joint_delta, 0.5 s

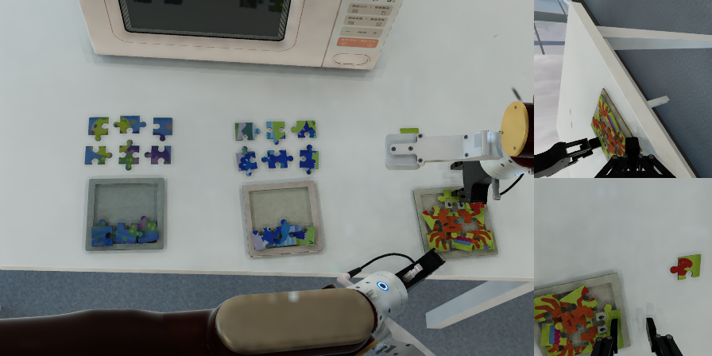R joints 88 51 -113 -78 17 24 50, 506 -347 23, 17 0 -99, 99 -3 17, 34. L joints -50 -5 95 -71 31 26 -21, 383 -302 13, 43 -69 -58, -37 46 -81, 0. Camera 168 12 892, 36 -8 -93, -1 -100 8

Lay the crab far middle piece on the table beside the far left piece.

R525450477528491537597499 L504501495500503499499500
